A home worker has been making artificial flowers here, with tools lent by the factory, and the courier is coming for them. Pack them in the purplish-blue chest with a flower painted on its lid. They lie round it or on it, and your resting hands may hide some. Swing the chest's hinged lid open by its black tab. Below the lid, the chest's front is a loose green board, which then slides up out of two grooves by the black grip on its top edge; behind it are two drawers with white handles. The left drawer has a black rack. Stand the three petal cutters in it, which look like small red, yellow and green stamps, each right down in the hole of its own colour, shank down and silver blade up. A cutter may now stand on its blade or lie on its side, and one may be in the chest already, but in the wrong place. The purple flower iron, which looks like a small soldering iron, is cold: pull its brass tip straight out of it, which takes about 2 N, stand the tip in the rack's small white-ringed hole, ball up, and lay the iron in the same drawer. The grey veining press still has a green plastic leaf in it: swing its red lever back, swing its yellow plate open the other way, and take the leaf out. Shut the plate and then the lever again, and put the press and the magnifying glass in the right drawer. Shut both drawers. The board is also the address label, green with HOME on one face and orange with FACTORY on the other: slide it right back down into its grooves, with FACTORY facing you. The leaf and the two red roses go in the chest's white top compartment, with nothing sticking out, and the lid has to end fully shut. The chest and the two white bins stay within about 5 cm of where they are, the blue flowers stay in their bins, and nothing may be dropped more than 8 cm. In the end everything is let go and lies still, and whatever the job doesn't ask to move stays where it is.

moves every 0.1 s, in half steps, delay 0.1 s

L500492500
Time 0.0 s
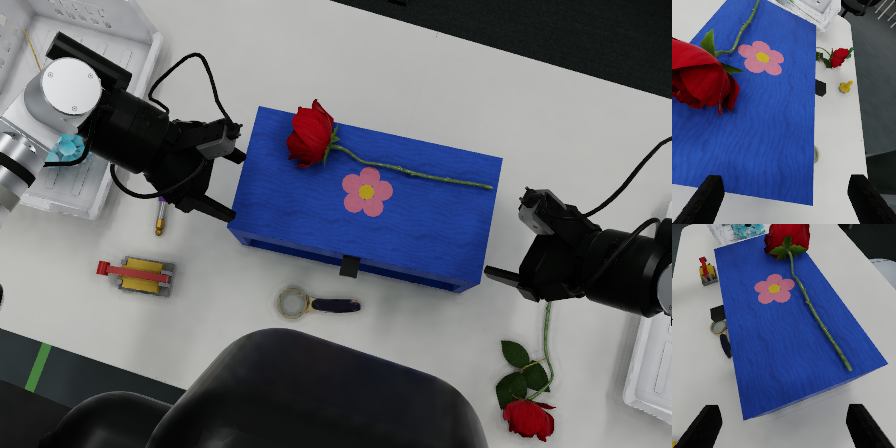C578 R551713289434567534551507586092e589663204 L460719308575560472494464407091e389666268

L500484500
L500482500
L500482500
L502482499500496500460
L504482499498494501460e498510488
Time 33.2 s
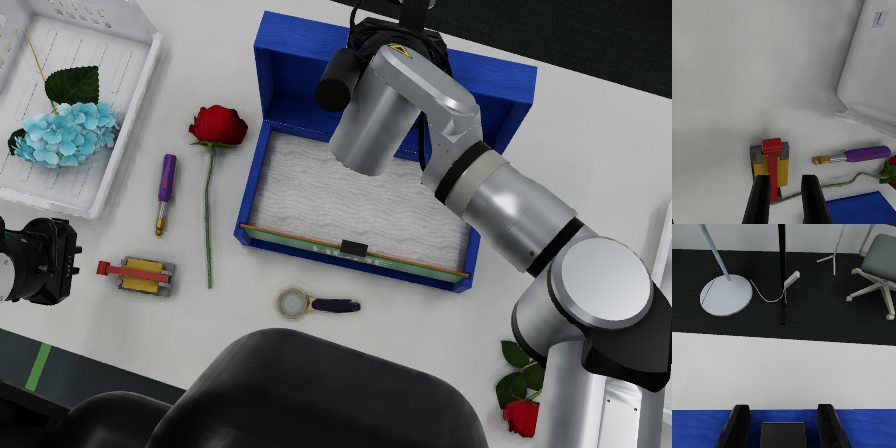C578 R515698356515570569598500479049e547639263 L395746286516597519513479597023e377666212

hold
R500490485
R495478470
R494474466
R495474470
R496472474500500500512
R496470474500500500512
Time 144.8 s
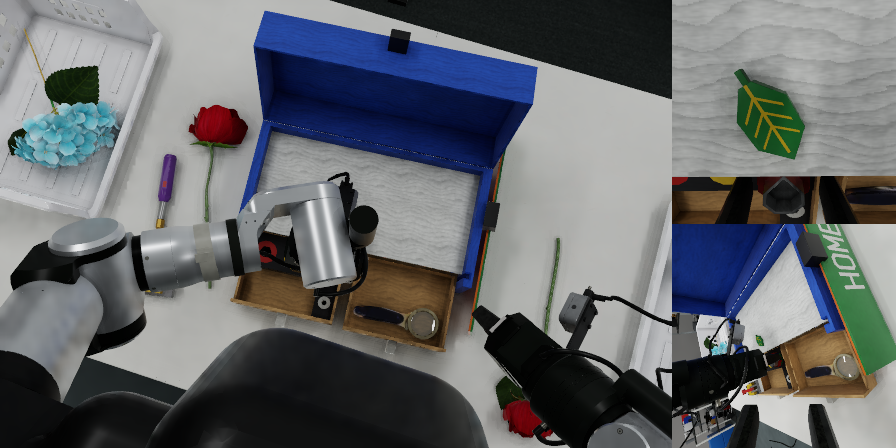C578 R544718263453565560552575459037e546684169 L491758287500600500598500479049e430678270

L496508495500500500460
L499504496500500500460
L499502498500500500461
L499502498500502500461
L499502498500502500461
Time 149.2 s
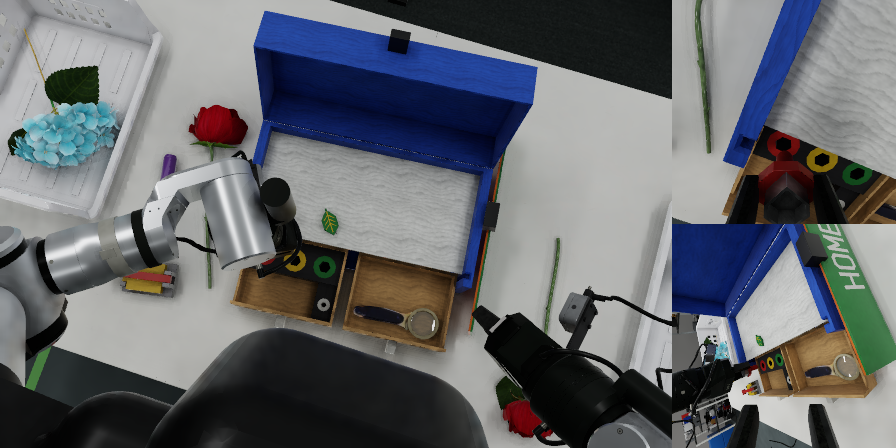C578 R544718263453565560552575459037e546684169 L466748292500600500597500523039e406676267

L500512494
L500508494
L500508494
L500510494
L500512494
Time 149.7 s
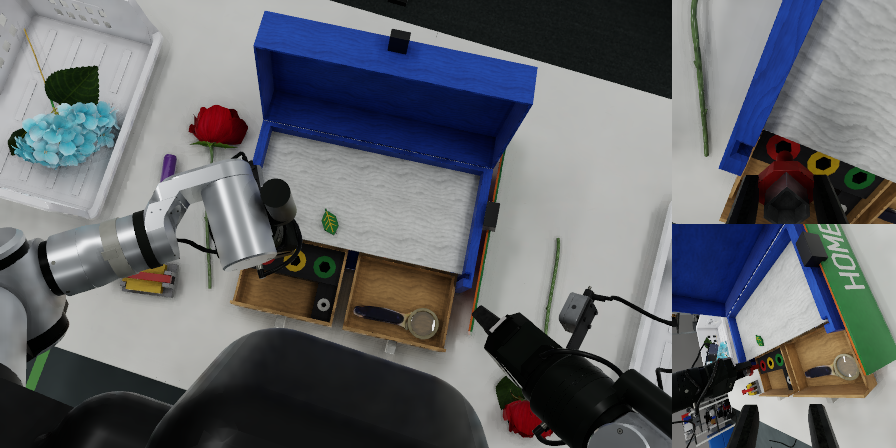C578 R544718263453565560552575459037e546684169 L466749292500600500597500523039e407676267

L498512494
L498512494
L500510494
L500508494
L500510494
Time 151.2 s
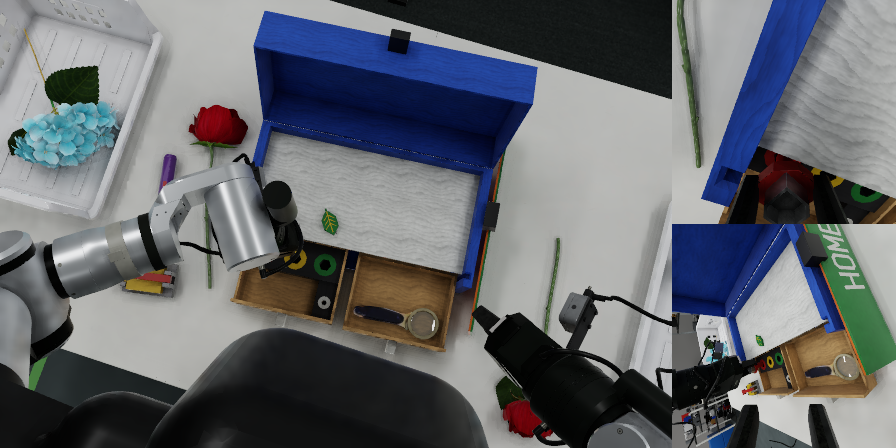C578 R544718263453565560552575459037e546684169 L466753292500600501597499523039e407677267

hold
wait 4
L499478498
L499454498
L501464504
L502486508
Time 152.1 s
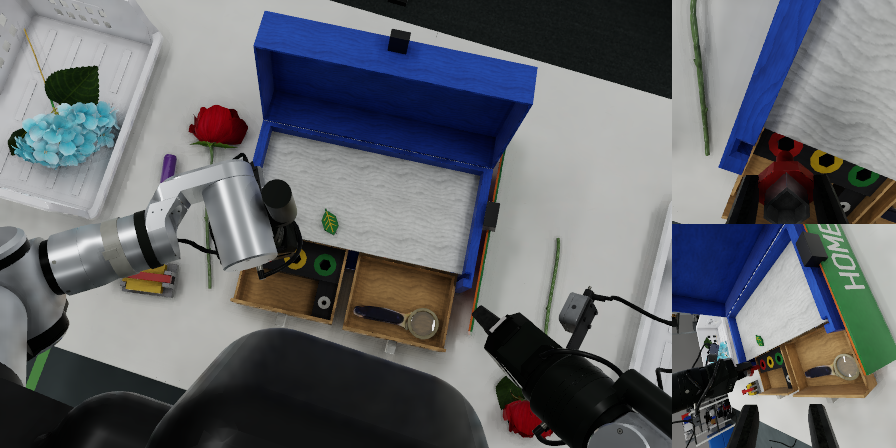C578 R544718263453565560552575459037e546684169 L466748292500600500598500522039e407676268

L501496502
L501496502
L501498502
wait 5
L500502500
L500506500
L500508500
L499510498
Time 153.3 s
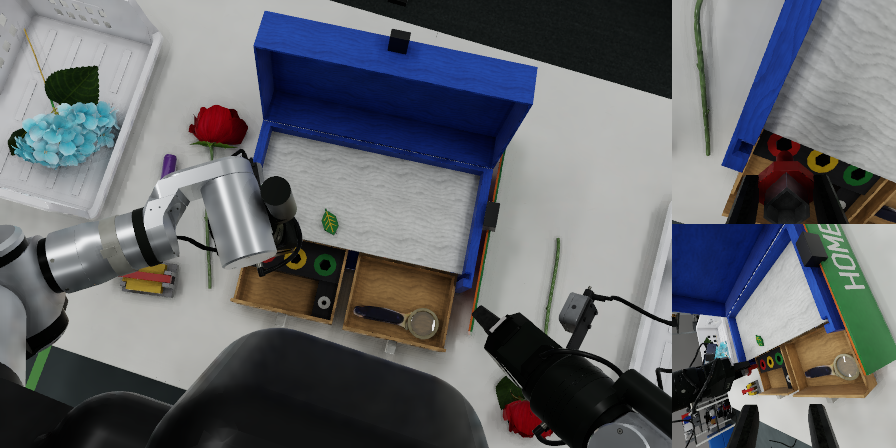C578 R544718263453565560552575459037e546684169 L466748292500600501597500523039e406676268

L499510496
L501508496
L501508496
L501510496
L500512494
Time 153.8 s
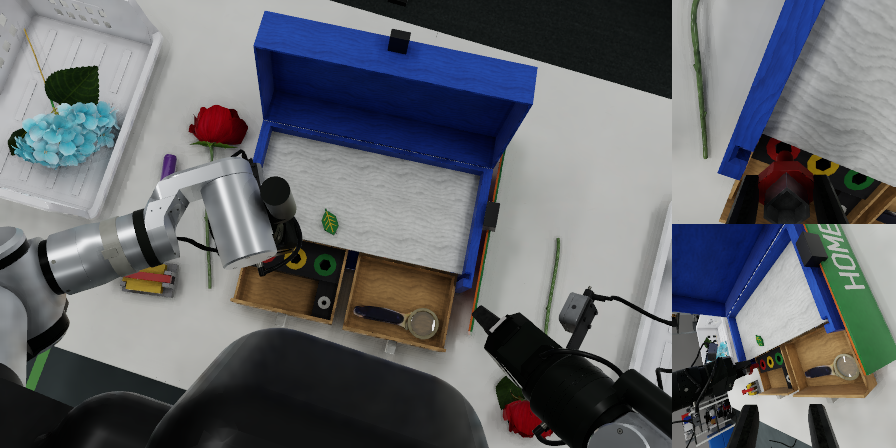C578 R544718263453565560552575459037e546684169 L466749293501600501597499523039e407676267

L500512492
L500512492
L498510494
L500510494
L500510494
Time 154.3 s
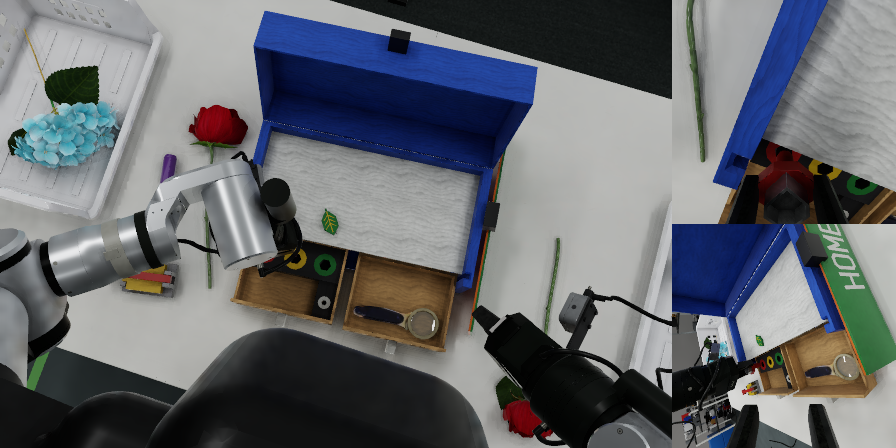C578 R544718263453565560552575459037e546684169 L466751293500600501597499523039e407677267

L500512494
L498512494
L500512494
L500512494
L500512494
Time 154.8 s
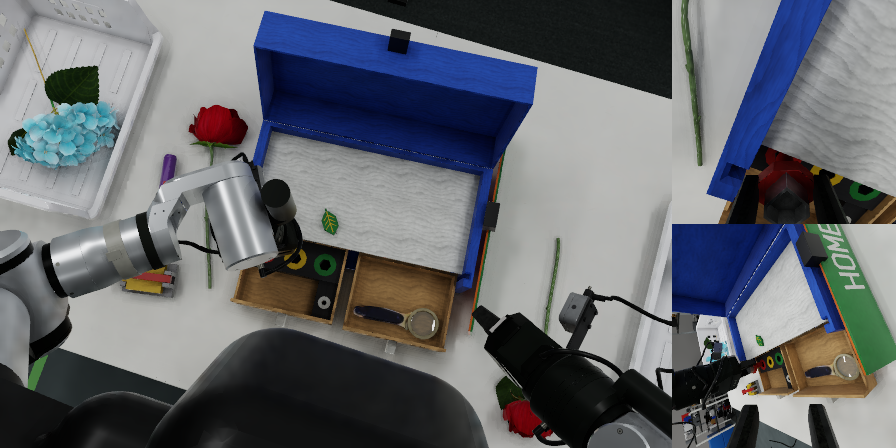C578 R544718263453565560552575459037e546684169 L466752293501600501597499523039e407677267

L500512494
L500512494
L500500500500500500490
L500500500
hold
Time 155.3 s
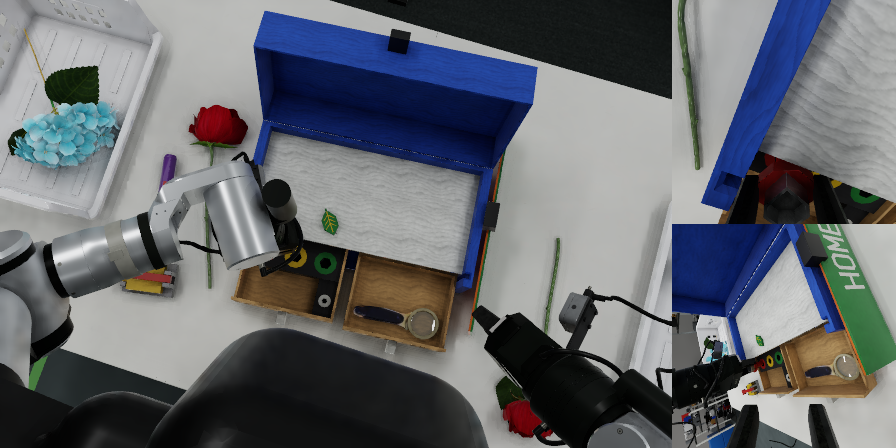C578 R544718263453565560552575459037e546684169 L466753293501600501597499523039e408677267

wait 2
L499502498
L499502496
L501500497
L503502497
L502504499
L503508501
L500506500
L498502501
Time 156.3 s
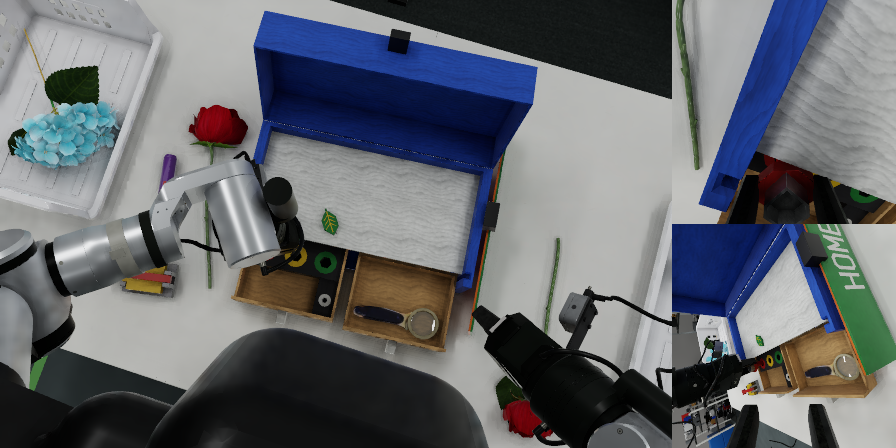C578 R544718263453565560552575459037e546684169 L467753293500600501597499523039e408677267

L496500501
L496498499
L495498497
L496502495
L498506494
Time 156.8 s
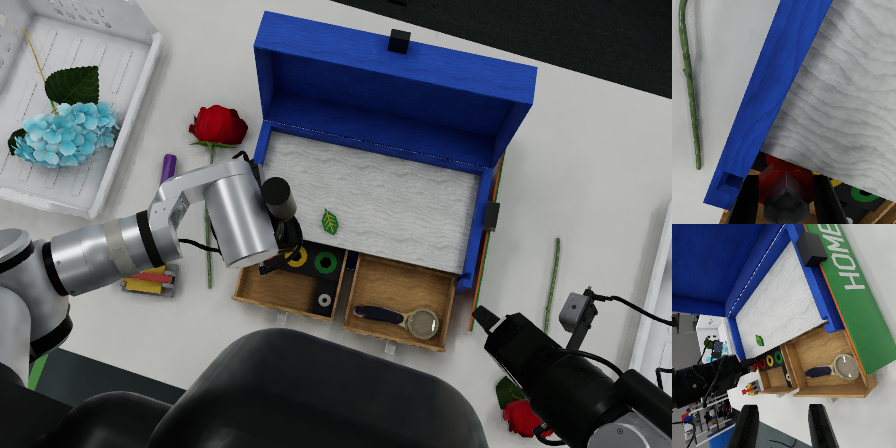C578 R544718263453565560552575459037e546684169 L466753293501600501597499523039e408677267

L503508495
L503510497
L503508497
L503506497
L501502497
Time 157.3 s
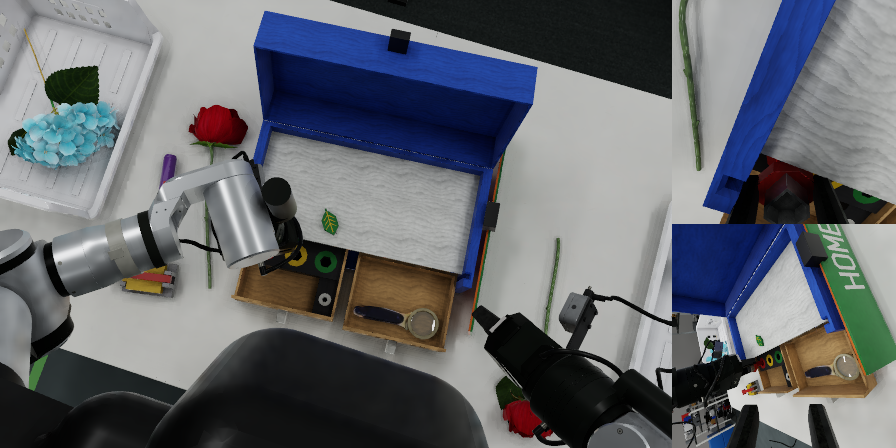C578 R544718263453565560552575459037e546684169 L466753294500600501597500523039e408677267

L501498497
L501496497
L500500500
L500500500
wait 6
L500476500
L500454500
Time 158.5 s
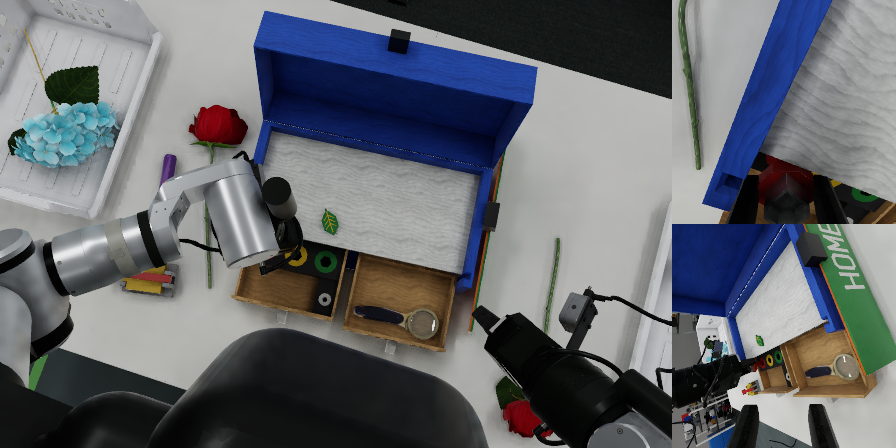C578 R544718263453565560552575459037e546684169 L466751293500600500597500523039e407677267

L502466506
L502488506
hold
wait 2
L497502490
L495504478
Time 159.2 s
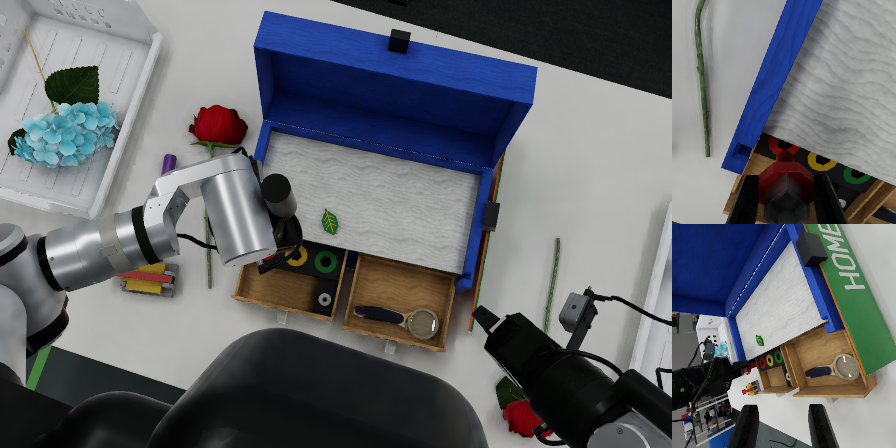C578 R544718263453565560552575459037e546684169 L466747293501600501597499523039e406676268

L493510471497500499490
L494512466
L493512464496502499490
L493510464
L493510464
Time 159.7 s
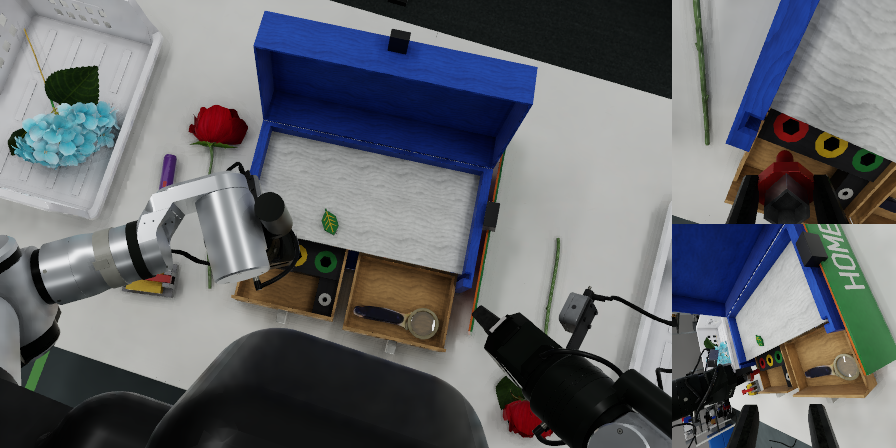C578 R544718263453565560552575459037e546684169 L465748286502600500597498523039e404677265

L494510468497502499490
L495516472
L494524475
L495526472496502501490
L495520478
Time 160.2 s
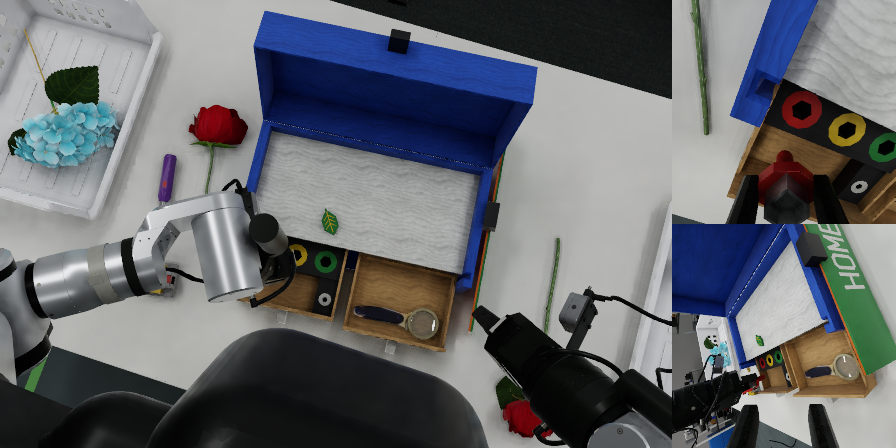C578 R544718263453565560552575459037e546684169 L464752281503600498597498523039e402678262

L498520486
L499524490
L498520488
L497514490
L498510486
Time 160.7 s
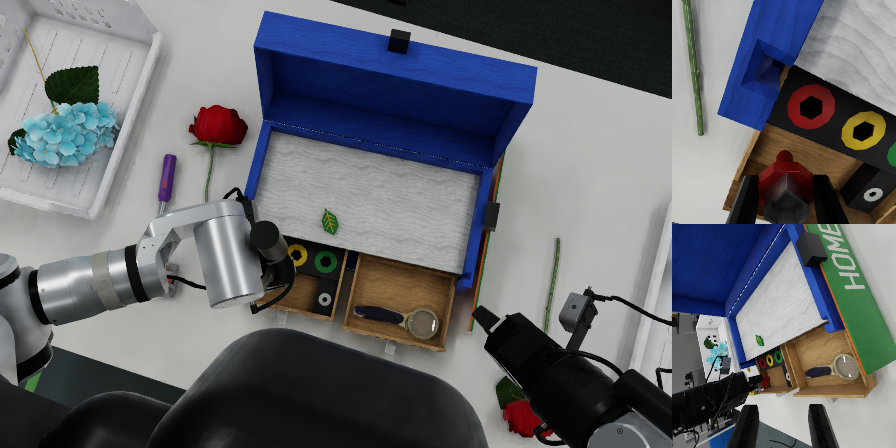C578 R544718263453565560552575459037e546684169 L464755280503600498597498523039e402679260

L496506480
L497504478
L495504478
L496500489
L497496499
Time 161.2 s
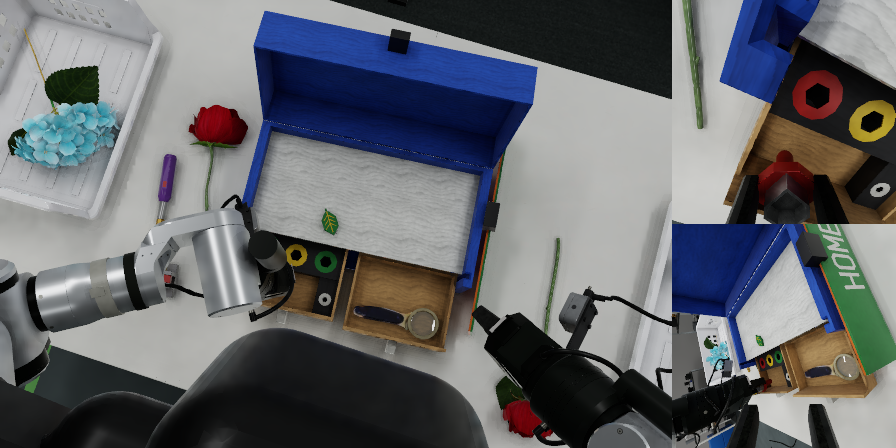C578 R544718263453565560552575459037e546684169 L464755277503600498597498523039e402679259

L499486503
L501478504
L503476516
L504476526
L504484532
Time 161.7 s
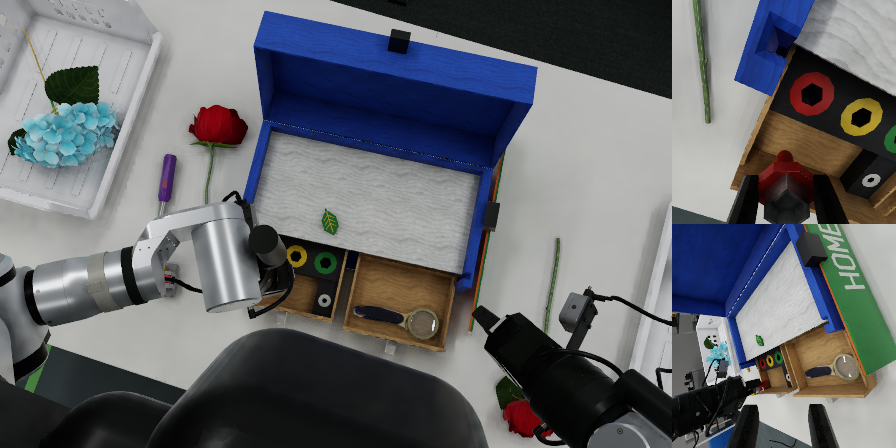C578 R544718263453565560552575459037e546684169 L464751279502600497597499522039e402678261

L505494530
L502500527
L505500522
L506500519
L505500517
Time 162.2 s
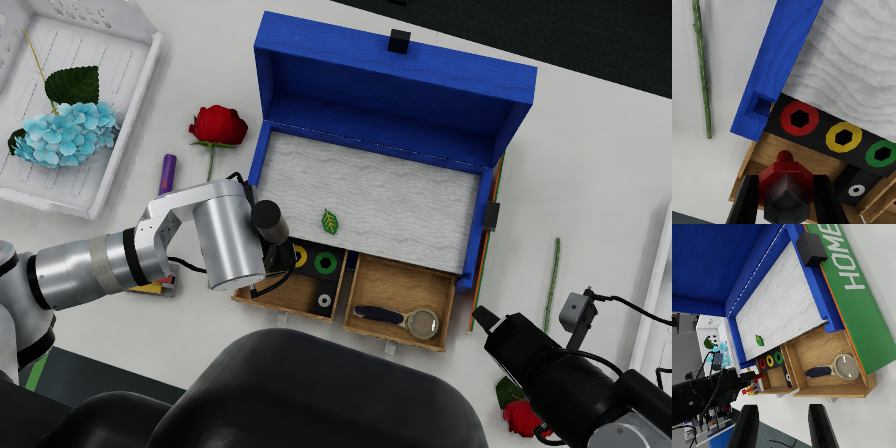C578 R544718263453565560552575459037e546684169 L465750285502600497597499522039e403677264

L504500518
L505500515
L504500513
L504498513
L504500511
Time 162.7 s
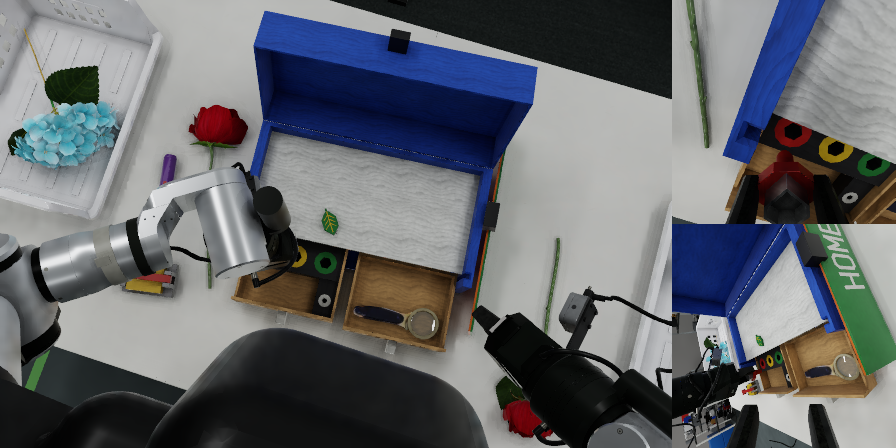C578 R544718263453565560552575459037e546684169 L465750288502600497597499522039e405676266

L504500511
L503500510
L502500508
L504500507
L504502507
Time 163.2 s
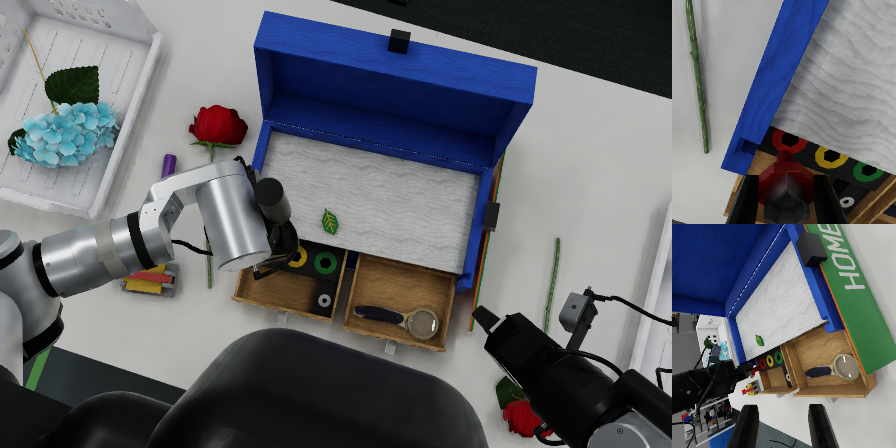C578 R544718263453565560552575459037e546684169 L465750290502600497597499522039e405676267

L503502510
L502502506
L503504503
L503506501
L503508501
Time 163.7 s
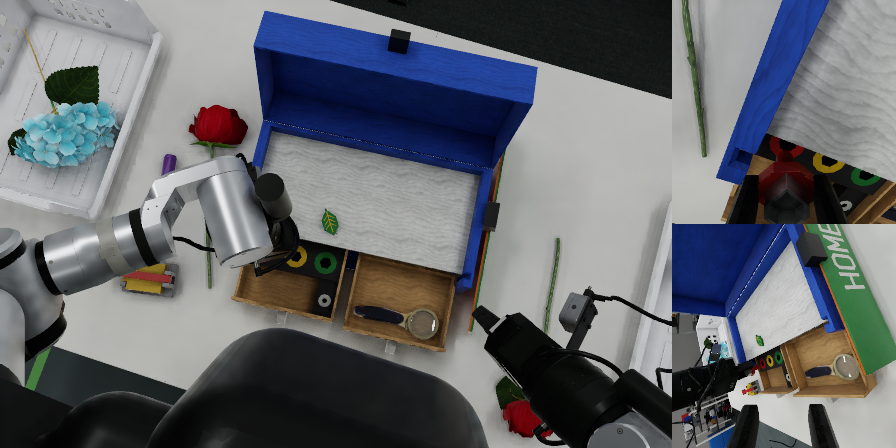C578 R544718263453565560552575459037e546684169 L466750291502600497597498522039e406676267

L501508502
L502510499
L501506497
L501504497
L499504496
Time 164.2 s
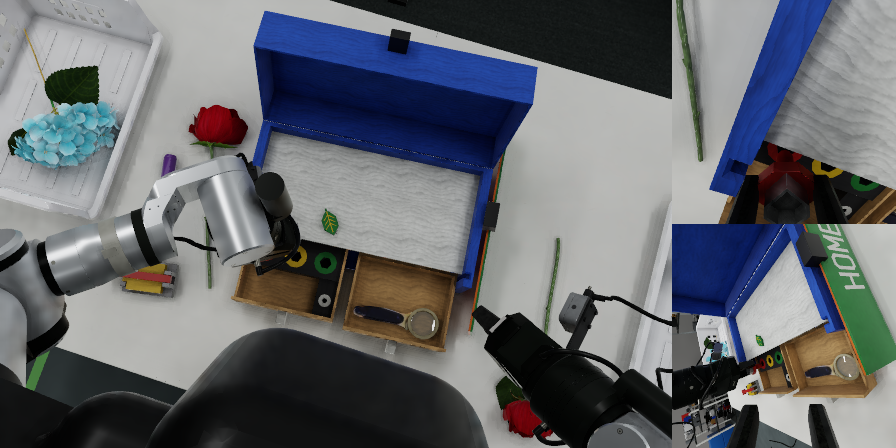C578 R544718263453565560552575459037e546684169 L466752292502600497597498522039e406676267

L499504496
L499504496
L499504496
L499502496
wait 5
L501502502
L501502504
L502502506
L504502507
L504500505
L503500503
L503498501
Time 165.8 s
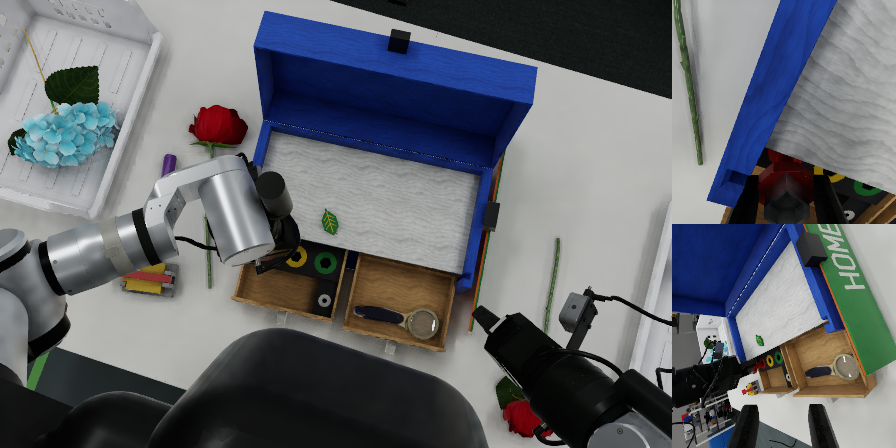C578 R544718263453565560552575459037e546684169 L466753292502600497597499522039e407677267

L503498501
L503498501
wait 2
L503500503
L504500505
L503502503
hold
L500504500
L500504500
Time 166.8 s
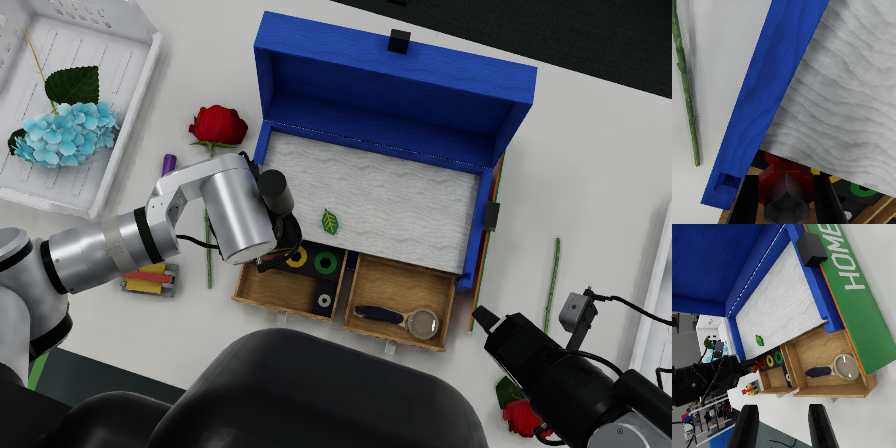C578 R544718263453565560552575459037e546684169 L466753293503600497597498522039e407677267

L500506500
L500506500
L500506500
L500506500
L500506500
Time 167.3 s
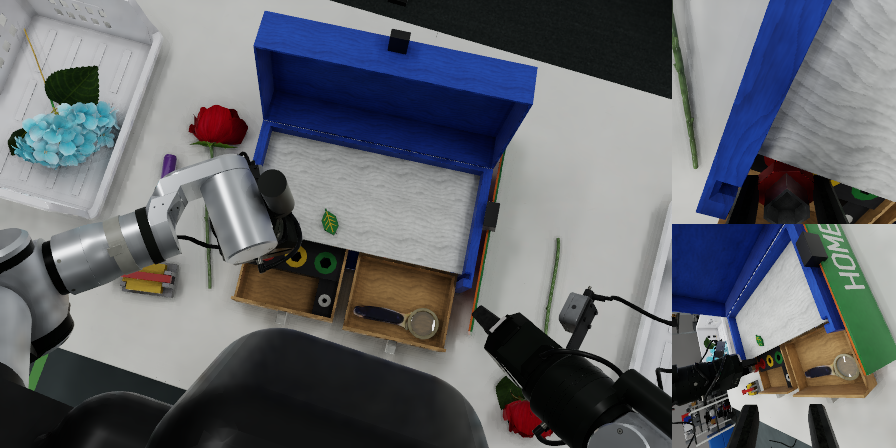C578 R544718263453565560552575459037e546684169 L466754293502600497597498523039e408677267

L502504499
L502506499
L502508499
L502510499
L502508499
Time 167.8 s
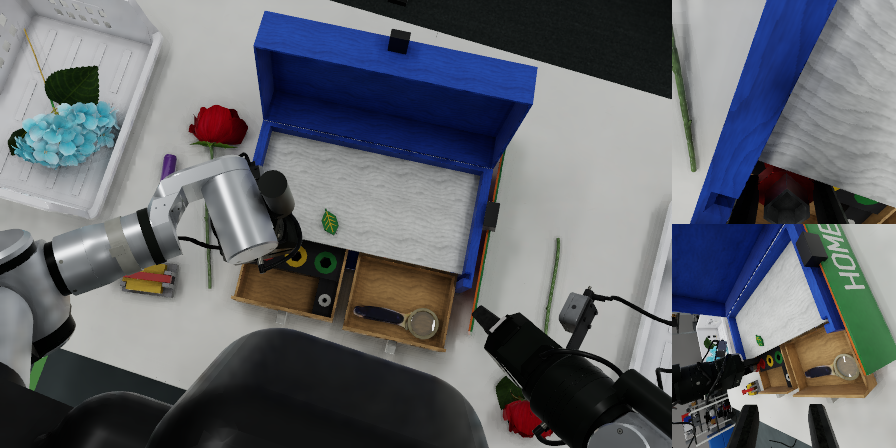C578 R544718263453565560552575459037e546684169 L466755293502600497597498523039e408677267

L501506497
L501508497
L502510499
L501508497
L499508498
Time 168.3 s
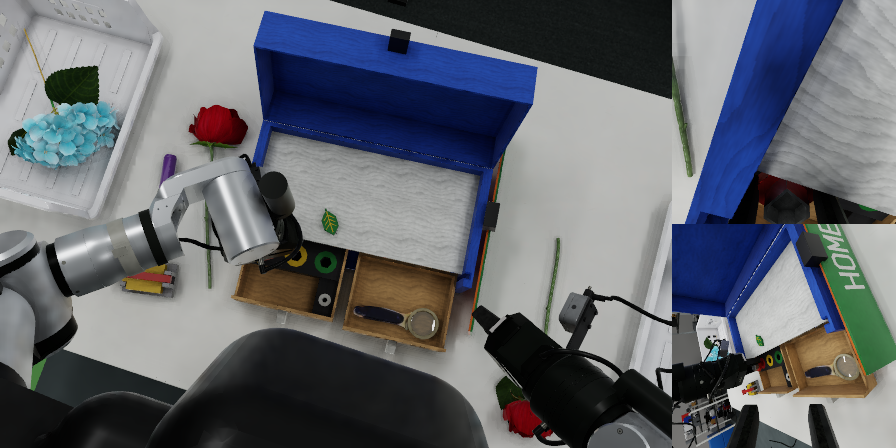C578 R544718263453565560552575459037e546684169 L466757293502600497597498523039e409677267

L500508500
L501510497
L501508497
L501504497
hold
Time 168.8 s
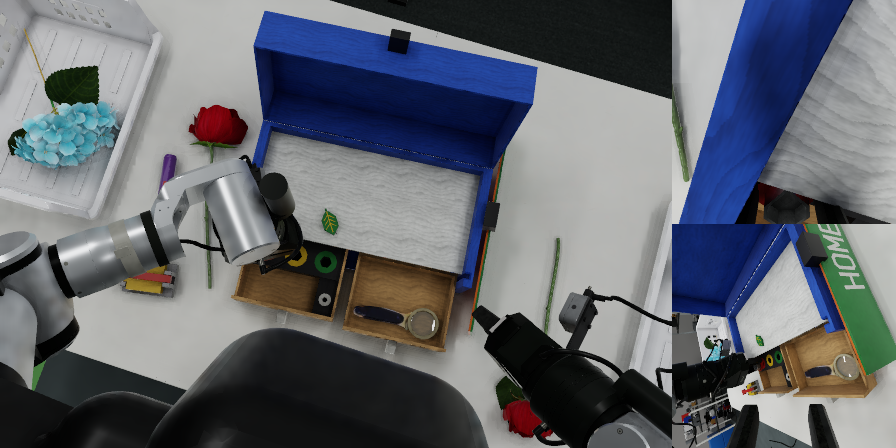C578 R544718263453565560552575459037e546684169 L466758293502600498597498523039e409678266

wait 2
L499502496
L500502494
L500502492
L499502490
L500502492500500500514
L500500494500500500507
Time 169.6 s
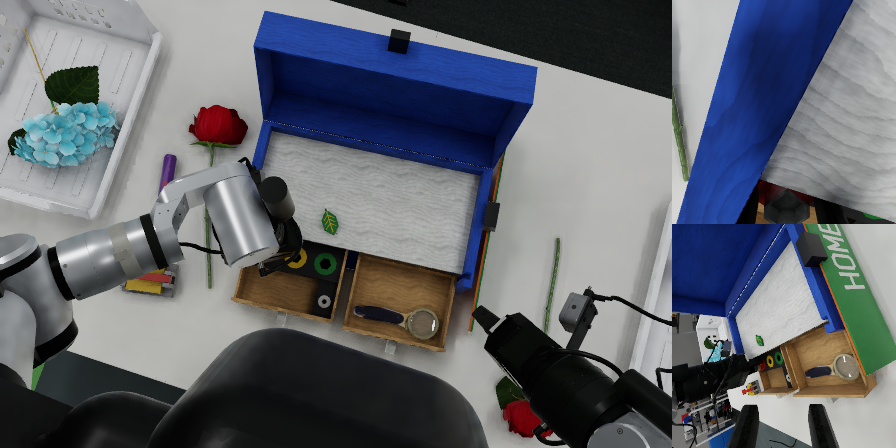C578 R544718263453565560552575459037e546684169 L466759292502600498597498522040e409678266

L499500496500500500505
hold
hold
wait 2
L498482501
L498464501
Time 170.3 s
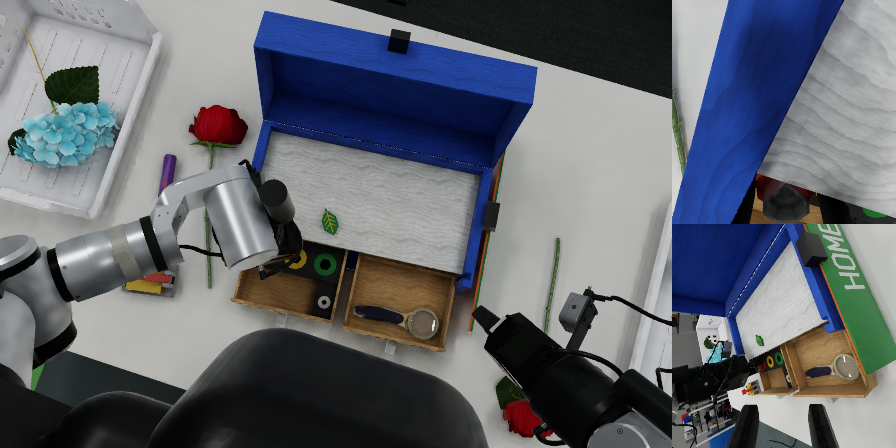C578 R544718263453565560552575459037e546684169 L466757291502600498598499522046e408678266

L499458503
L496456508501496497500
L489462506502492499500
L482468502500488500500
L463460495501478502500
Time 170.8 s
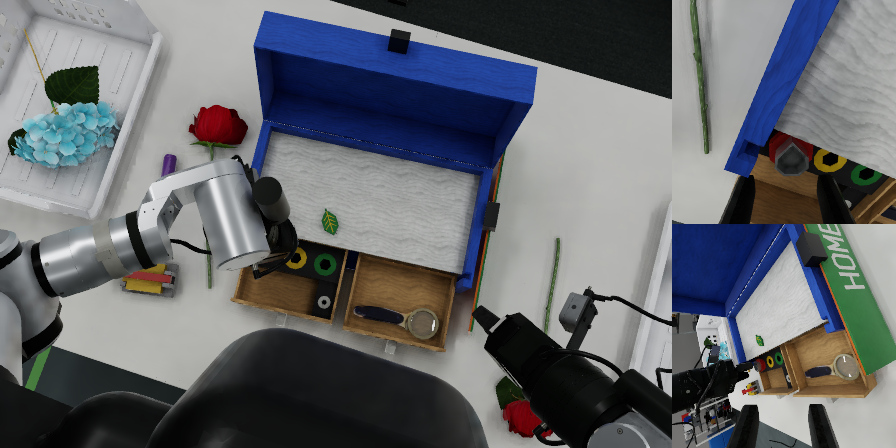C578 R544718263453565560552575459037e546684169 L464748290502600497597499526046e402675266

L444448490503468503500
L437446486503466503500
L437446486503466503500
L438446488503466503500
L438446488503466503500e436454491
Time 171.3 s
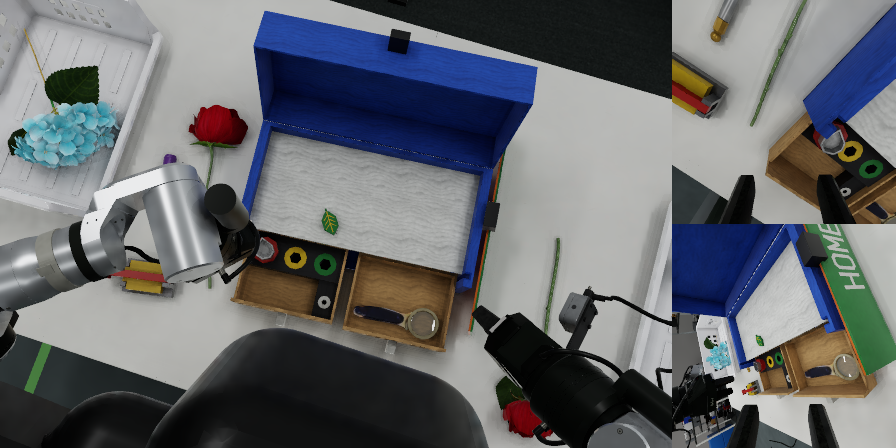C578 R544718263453565560552575459037e546684169 L449735286499600500584501554046e391671262

L461468496503480501500e459464502
L485488505
L499496504
L499496504
L500496506
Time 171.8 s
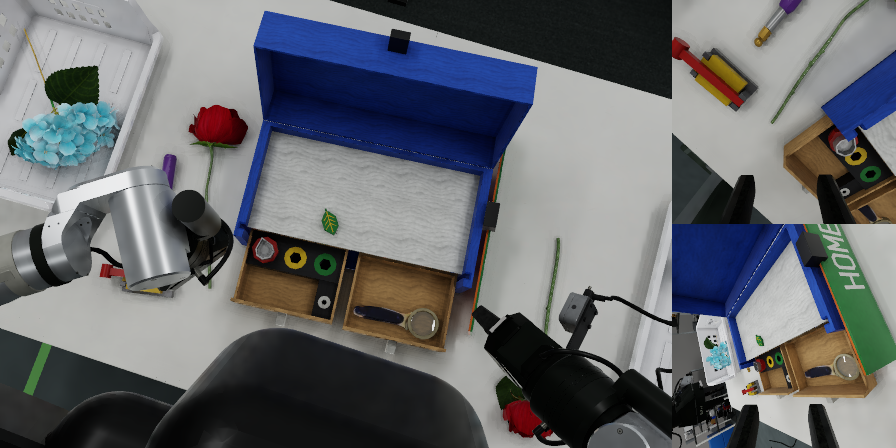C578 R544718263453565560552575459037e546684169 L444731284498600500580501561046e385667261

L502496506
L501498504
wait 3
L497512503502486499500e502510487
L485544505504454499500e505534450
L458584494503420501500e510556407
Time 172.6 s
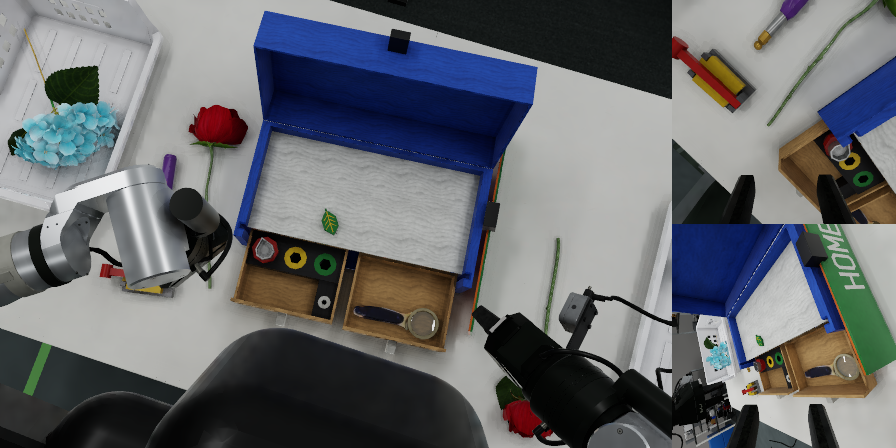C578 R544718263453565560552575459037e546684169 L443734287499600504569498572046e386670255

L426606473500402508500e516558378
L407602452500408513500e516544378
L428570451497438511500e512524410
L467532468495474506500e506510460
L493508492498494501500
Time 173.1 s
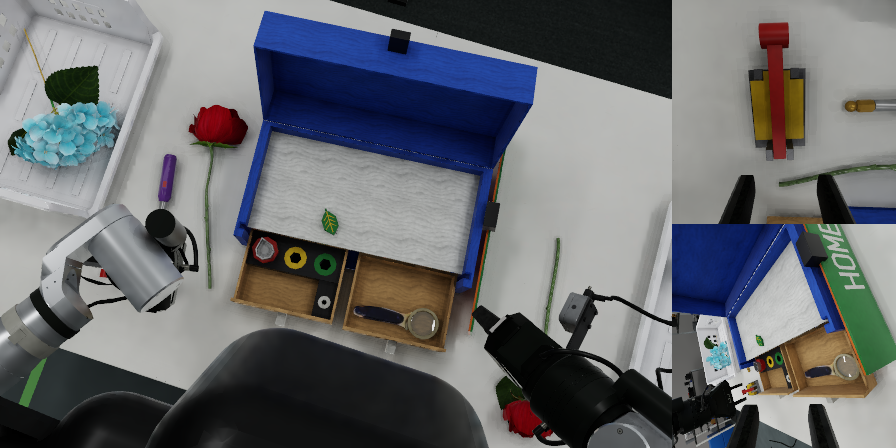C578 R544718263453565560552575459037e546684169 L428753280490599501513500599046e388679235

hold
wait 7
L499510498
L500522500
L499528498
L503530497
